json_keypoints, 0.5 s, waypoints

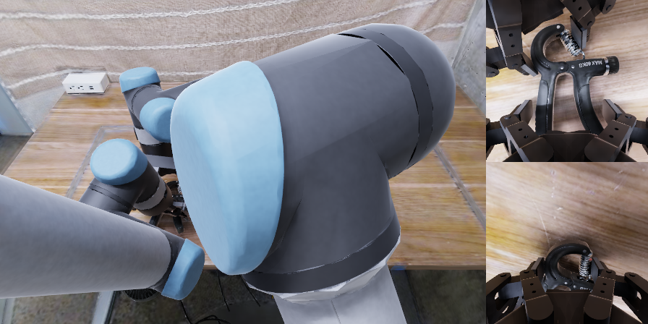R 486 228 33, -21 -7 -98, 35 -94 0, 56. L 417 224 25, 29 -5 -96, -17 -99 0, 85. Camera 14 40 632, 69 1 -73, 0 -100 -1
{"right": {"points": [510.6, 236.4, 149.9, 472.8, 263.4, 32.9, 499.0, 192.1, 32.7]}, "left": {"points": [382.4, 229.3, 139.8, 408.4, 171.8, 25.0, 425.8, 275.3, 25.2]}}

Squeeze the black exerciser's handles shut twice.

{"right": {"points": [510.8, 236.0, 154.9, 480.7, 244.7, 37.7, 493.1, 210.8, 37.5]}, "left": {"points": [382.9, 229.5, 141.6, 409.3, 171.8, 27.0, 426.7, 275.3, 27.0]}}
